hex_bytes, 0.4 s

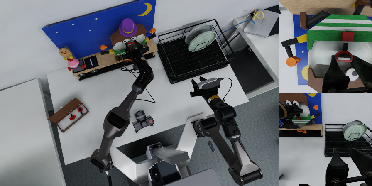R 284 811 299, -28 47 83, 94 -2 33, 35. L -49 809 502, -36 26 90, -93 -2 -36, 43. Camera 1080, 0 96 28, 100 0 0

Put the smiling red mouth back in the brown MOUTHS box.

800800800800800800A91800802812800800800FFF
